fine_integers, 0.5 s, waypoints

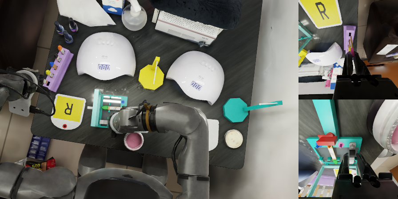R 173 59 23, -1 23 -97, -100 -9 -1, 19. L 261 284 121, 35 -3 -94, 14 99 2, 5. Camera 146 30 859, 15 -9 -99, 17 -98 11
17326,5881,2310,-21924,19980,2501,1905,26056,28410,12117,2007,27790,-29,523

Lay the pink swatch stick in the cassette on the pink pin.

17511,5647,5282,-21597,20032,3088,1876,26073,28408,12158,1989,27780,-34,140
